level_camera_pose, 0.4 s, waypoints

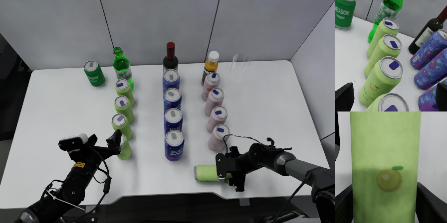R 203 832 186, -26 96 -1, -1 1 100, 57. L -194 672 263, 21 43 88, 91 -42 -1, 88. Camera 870, 0 89 46, 100 0 0
R551708297474596499499501600057 L452668316521543588591458499088

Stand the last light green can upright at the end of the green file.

R551710297474597499499501600042 L468663313543542580590472467088
